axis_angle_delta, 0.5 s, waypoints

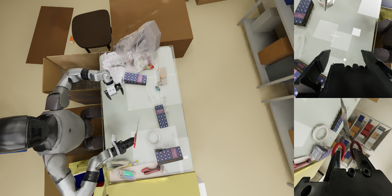R 338 -103 187, 87 32 -38, 16 55 82, 31. L 243 185 110, 15 -62 -77, -97 -26 2, 81. Camera 428 -10 933, 2 19 -98, 99 -12 0

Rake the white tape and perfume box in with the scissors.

right position: 12.5 2.4 -1.2; rotation: -0.18 -0.27 -0.94 17.8; gripper: 0.0
left position: 0.0 0.0 0.0; gripper: 8.1
